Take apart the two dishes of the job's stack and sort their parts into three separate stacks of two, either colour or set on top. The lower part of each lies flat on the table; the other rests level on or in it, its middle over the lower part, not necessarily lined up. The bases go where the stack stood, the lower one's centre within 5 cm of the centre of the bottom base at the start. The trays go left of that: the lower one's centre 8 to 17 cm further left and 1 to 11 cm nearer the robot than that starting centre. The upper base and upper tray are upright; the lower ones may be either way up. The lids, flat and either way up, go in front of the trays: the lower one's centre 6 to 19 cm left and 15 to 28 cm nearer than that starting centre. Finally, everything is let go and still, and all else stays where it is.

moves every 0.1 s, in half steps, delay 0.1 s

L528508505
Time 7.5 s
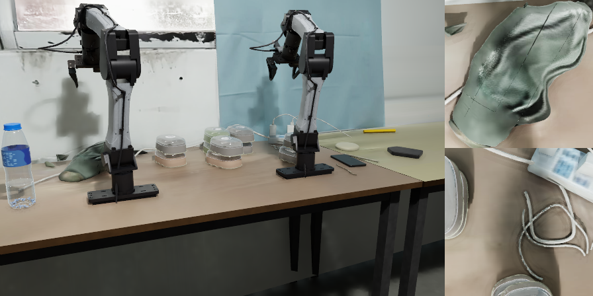C514 R560527654485587547594498534098 L393528589480587546593501538098

L556518512497498497500
L566520512
L565516509501490498500
L566516508501486498500
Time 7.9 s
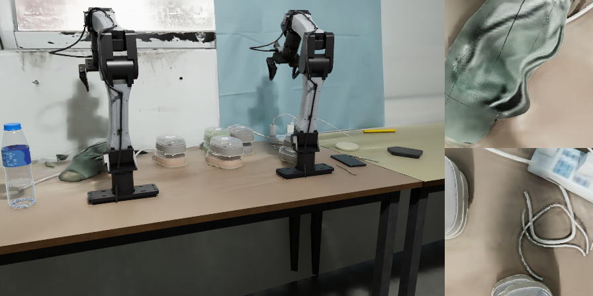C514 R560527654485587547594498534098 L404532592485589544594500533098

L568518508499484497500
L565520509499482497500
L565520511499480497500
L565520511500478496500
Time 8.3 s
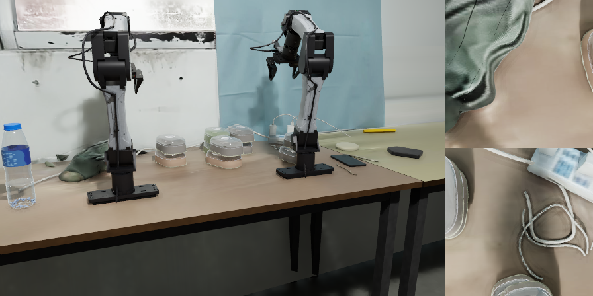C514 R560527654485587547594498534098 L418536594487590541594499533098

L564522513498478495500
L565528516496478494500
L566530518495480496500
L566530518495480496500
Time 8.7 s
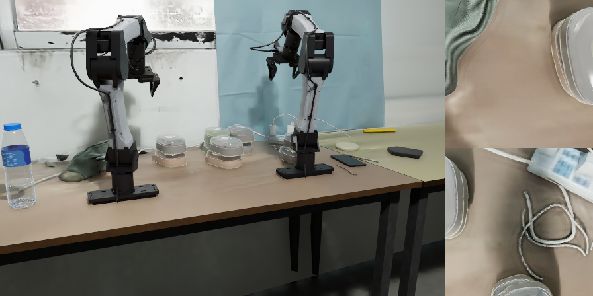C514 R560527654485587547594498534098 L432539597488592538593497536098

L568530519496480494500
L568528519496480494500
L570526520496480494500
L573522523499482493500
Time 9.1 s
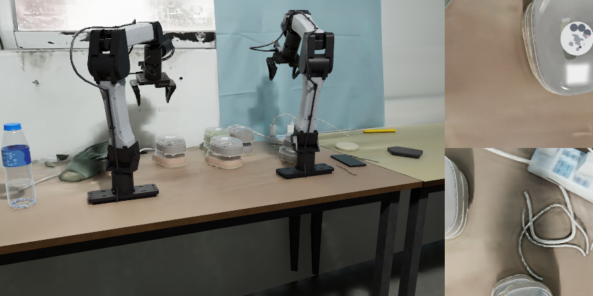C514 R560527654485587547594498534098 L445545598490594532592496540098

L574516526501482492500
L575510528504482491500
L577510527504484491500
L579510528502484490500
